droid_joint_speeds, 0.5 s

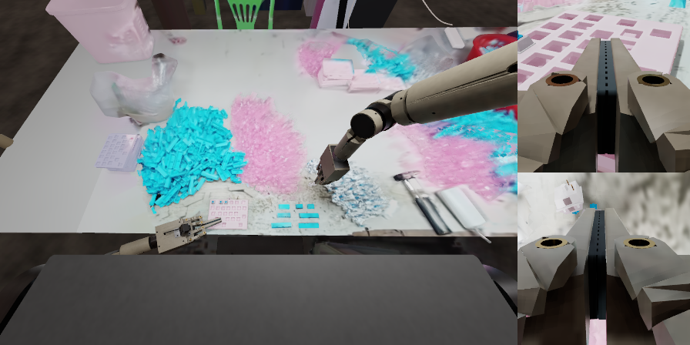R joints 25 100 103 75 -22 30 119, 406 -212 44, 0 0 -100, -100 -5 0, 0. L joints 86 56 -30 -93 15 -19 -23, 269 147 24, 36 -91 -20, -93 -37 0, 0. Base. Head 0 66. Camera 172 1 640, 41 0 -91, 0 -100 -1

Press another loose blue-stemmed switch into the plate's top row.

[-0.02, 0.00, -0.01, -0.01, 0.00, -0.01, 0.00, 1.00, 0.00, 0.00, 0.00, 0.00, 0.00, 0.00, 0.00, 1.00, 0.000, 0.000, 0.000, 0.00, 0.00]
